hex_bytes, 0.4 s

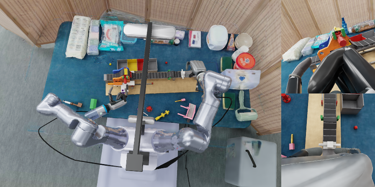R 294 1170 495, -50 87 0, -6 -3 100, 26, tips -11 99 118, -23 129 134, -28 81 85, -45 82 78, -63 85 73. L -135 1171 381, -4 16 99, 94 33 -2, 73, tips -1 78 136, 12 145 149, 16 84 79, 34 89 74, 51 87 66. Camera 1304, 0 96 29, 100 0 0

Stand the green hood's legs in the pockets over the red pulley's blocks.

73B5A468370F81574BAE480080080080080080080080080080080080080080080078875C7D77DD6106903A3800800800800800800800800800800800800800800800
